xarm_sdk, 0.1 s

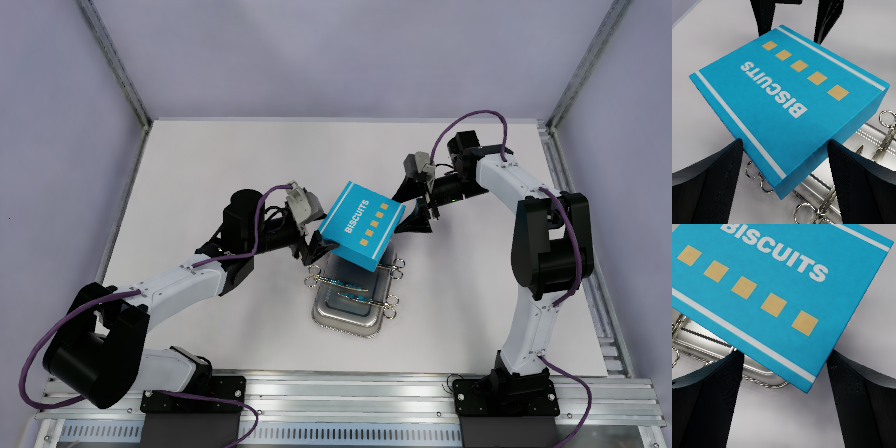R 350 -100 144, -12 93 -34, 99 11 -4, 66. L 289 44 183, 41 -88 -23, -91 -40 -9, 66. Camera -180 18 965, 52 1 -85, 1 -100 -1
right.set_servo_cartesian([349.9, -100.0, 144.5, -172.6, -69.9, 89.2])
right.set_gripper_position(674)
left.set_servo_cartesian([289.4, 44.1, 182.9, -159.0, -75.8, -86.6])
left.set_gripper_position(670)

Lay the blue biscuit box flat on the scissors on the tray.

right.set_servo_cartesian([295.3, -81.8, 158.7, -167.3, -75.9, 90.7])
right.set_gripper_position(658)
left.set_servo_cartesian([260.5, 46.8, 180.7, -163.9, -79.0, -71.8])
left.set_gripper_position(657)
